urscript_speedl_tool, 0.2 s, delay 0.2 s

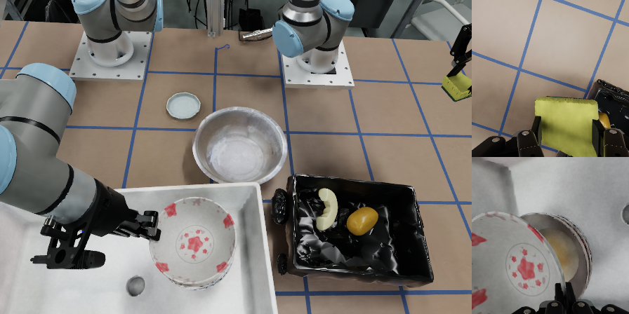R -122 580 160, 47 88 -3, -88 47 7, 6. L 484 431 439, 0 100 1, 36 1 -93, 47. Camera 798, 5 86 50, 100 -6 0

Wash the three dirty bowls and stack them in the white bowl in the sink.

speedl(in_tool([0.001, 0.026, 0.049, 0.00, 0.00, 0.00]), a=5) # right
rq_move(255) # right
speedl(in_tool([0.000, 0.000, 0.000, 0.00, 0.00, 0.00]), a=5) # left
rq_move(234) # left
